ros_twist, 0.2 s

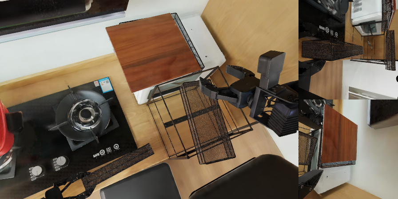R 377 -232 405, 80 12 -59, 15 -99 0, 103. L 188 235 60, 16 -92 -35, -99 -16 -2, 49. Camera 183 124 906, 29 -25 -92, -32 -94 15

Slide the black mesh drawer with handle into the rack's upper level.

right_twist: {linear: {x: 0.000, y: 0.000, z: 0.000}, angular: {x: 0.00, y: 0.00, z: 0.00}}
right_gripper: {position: 0.103}
left_twist: {linear: {x: -0.040, y: -0.019, z: 0.068}, angular: {x: 0.30, y: -0.70, z: -0.01}}
left_gripper: {position: 0.005}
